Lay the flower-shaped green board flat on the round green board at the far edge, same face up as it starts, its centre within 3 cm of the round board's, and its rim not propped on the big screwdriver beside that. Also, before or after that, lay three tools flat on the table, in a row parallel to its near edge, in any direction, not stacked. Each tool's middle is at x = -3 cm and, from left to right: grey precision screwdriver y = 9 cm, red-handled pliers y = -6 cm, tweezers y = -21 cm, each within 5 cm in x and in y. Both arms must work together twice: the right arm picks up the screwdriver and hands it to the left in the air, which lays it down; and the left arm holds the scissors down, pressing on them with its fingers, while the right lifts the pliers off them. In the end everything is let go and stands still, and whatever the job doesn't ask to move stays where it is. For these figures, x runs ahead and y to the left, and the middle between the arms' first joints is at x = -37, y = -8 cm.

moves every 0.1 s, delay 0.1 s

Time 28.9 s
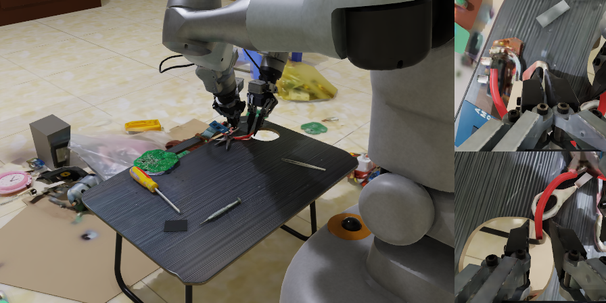C529 R518657556470582451414500552017e605544555 L509657567517588545592502462005e485548454

R501502501 L498503497
R502502501 L498503497
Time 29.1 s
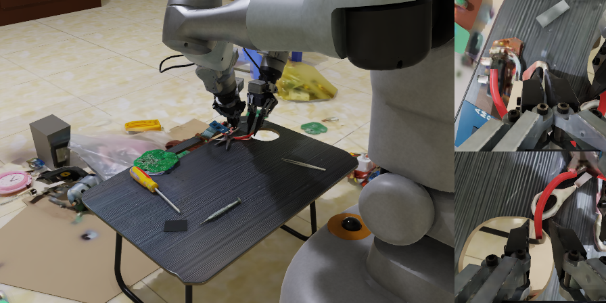C529 R519658556471582451414500551017e605544555 L509657567517588545592502462005e485548454

R502502501 L498503497
L498503497
L498503498
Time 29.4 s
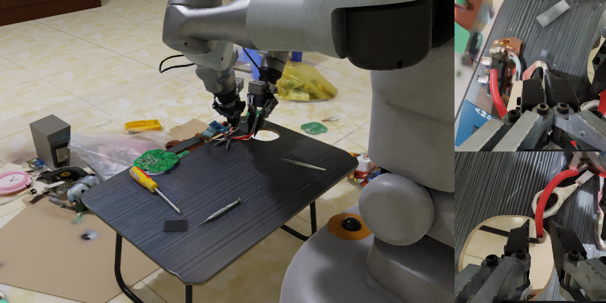C529 R519658556471582451414500551017e605544555 L509657567517588545592502462005e485548454

L498503498
L499503498
L499503498
L498503498
R500500500500501500483 L498503498
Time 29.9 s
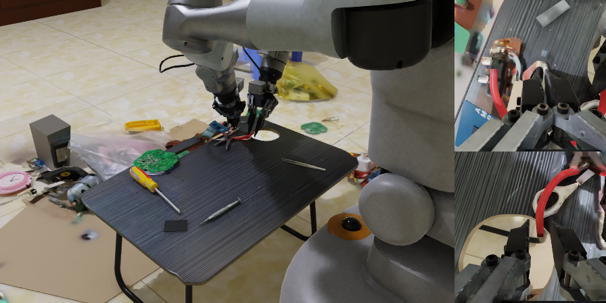C529 R519658556471582451414500551017e605544555 L509657567517588545592502462005e485548455

R500500500500501500483 L499503497
R500500500500500500490 L499503497
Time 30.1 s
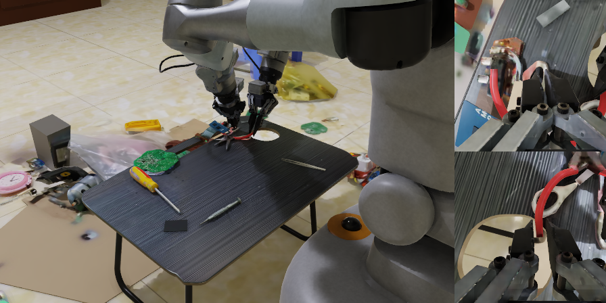C529 R519658556471582451414500552006e605544555 L509657567517588545592502462005e485548455

R500499500500500500495 L498503497
R500499500500500500495 L498503497
